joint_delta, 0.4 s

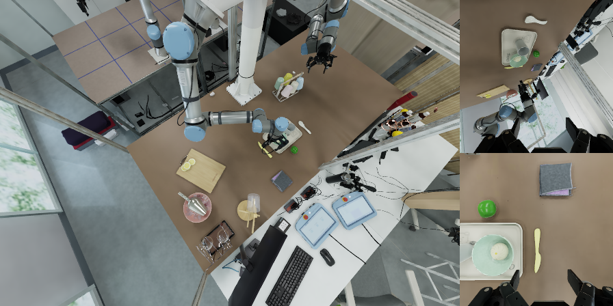R joints 52 -57 94 -95 123 49, 574 -287 171, 0 0 -100, -1 -100 0, 88. L joints -43 -98 -122 -160 -100 -181, 446 178 442, 48 -80 -35, 85 34 40, 88. Camera 701 -768 1222, -23 19 -95, 64 77 0

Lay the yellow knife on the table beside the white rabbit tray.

R503496511491502498500
